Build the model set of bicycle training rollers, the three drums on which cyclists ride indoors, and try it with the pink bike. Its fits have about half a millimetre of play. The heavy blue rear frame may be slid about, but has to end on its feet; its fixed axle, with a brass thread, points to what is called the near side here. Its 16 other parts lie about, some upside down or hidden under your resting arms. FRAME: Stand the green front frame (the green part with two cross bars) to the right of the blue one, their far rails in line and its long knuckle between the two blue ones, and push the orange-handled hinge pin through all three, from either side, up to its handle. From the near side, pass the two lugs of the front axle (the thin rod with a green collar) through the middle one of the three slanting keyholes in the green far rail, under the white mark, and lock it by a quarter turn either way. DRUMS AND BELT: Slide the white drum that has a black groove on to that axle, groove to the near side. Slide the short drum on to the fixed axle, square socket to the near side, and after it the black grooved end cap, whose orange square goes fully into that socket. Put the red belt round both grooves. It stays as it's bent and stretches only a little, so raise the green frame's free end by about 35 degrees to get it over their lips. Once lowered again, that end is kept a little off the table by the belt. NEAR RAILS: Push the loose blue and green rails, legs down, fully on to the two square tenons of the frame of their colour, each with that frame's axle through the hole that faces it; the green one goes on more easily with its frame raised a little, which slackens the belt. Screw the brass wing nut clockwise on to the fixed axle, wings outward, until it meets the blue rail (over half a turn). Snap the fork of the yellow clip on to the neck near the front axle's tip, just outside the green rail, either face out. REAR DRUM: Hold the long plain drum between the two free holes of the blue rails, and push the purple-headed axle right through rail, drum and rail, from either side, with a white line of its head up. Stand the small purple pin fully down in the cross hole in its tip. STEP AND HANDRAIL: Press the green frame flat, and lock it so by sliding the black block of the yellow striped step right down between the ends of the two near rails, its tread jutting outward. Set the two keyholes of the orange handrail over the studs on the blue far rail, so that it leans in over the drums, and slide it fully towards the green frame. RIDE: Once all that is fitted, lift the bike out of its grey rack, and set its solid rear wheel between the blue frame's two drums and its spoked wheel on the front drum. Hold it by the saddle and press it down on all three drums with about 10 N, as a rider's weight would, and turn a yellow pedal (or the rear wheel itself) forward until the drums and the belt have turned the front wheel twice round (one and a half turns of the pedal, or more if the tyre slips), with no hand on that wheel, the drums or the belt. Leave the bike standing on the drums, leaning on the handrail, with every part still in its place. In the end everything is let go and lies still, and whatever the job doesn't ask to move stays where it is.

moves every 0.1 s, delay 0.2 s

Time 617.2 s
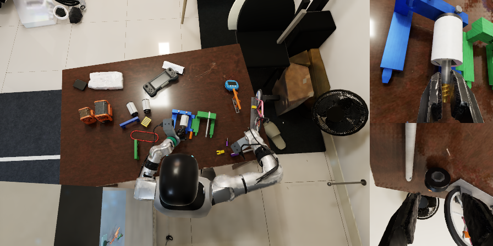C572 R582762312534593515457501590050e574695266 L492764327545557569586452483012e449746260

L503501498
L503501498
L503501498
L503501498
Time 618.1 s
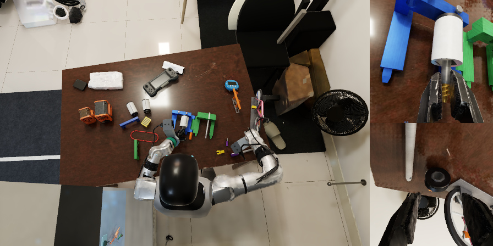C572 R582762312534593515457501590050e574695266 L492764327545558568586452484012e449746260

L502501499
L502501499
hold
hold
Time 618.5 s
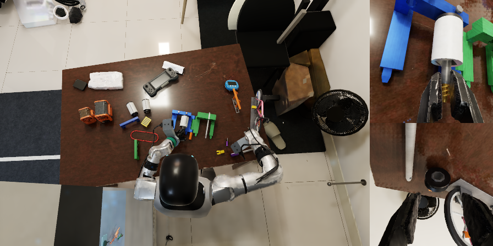C572 R582762312534593515457501590050e574695267 L492764327545558568586451484012e449746260

R504507500497500498500
R507512499494500497500
R509514498492500495500
R508508498494500496500
R505507499497500498500
R504507499
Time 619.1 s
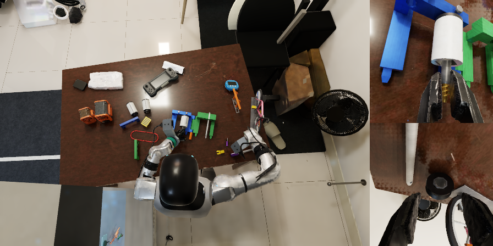C572 R584766312537593509457508590050e573698269 L492764327545558568586451484012e449746260

R502509500
R502510499
R501509499
R502508498
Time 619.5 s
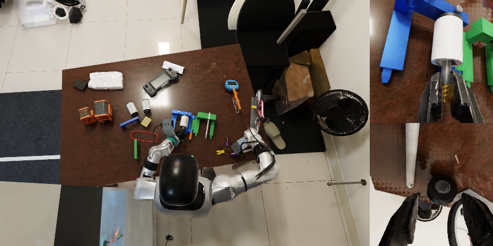C572 R584768312537592509458509590050e573700270 L492764327546558568586451484012e449746260

R502508498
R502506498
R501504499
R502502498
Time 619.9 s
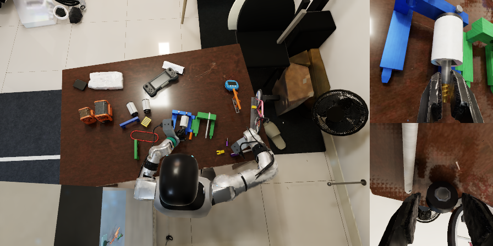C572 R585770312537592508458509590050e572701271 L492764327546558568586451484012e449746260

R501502498
R501502498
R501502498
R501502498
R501502498
R501502498
R501501499
hold
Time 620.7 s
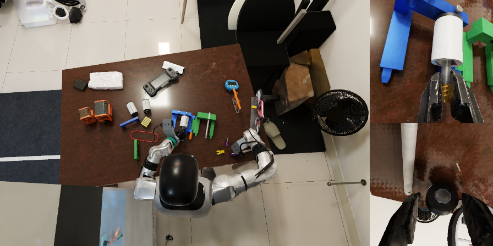C572 R585770312537592508458509590050e572701271 L492764327546558568586451484012e449746260

hold
hold
R500501500500500500460
R500501499500500500460
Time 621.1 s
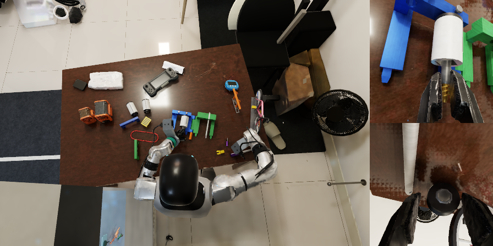C572 R585770312538592508458509590050e572701271 L492764327546558568586451484012e449746260

R500501499500500500464
R499500499500500500465
R500500499500500500465
hold
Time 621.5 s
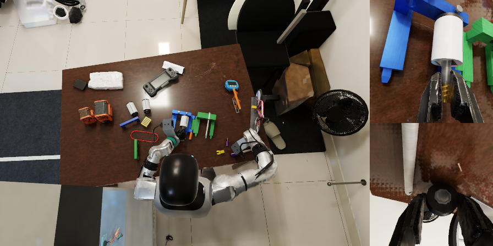C572 R585770312538592508458509590037e572701271 L492764327546558568586451484012e449746260

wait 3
L500501499500500501516
L500501499500500501516
L499500500500500501512
L494499504
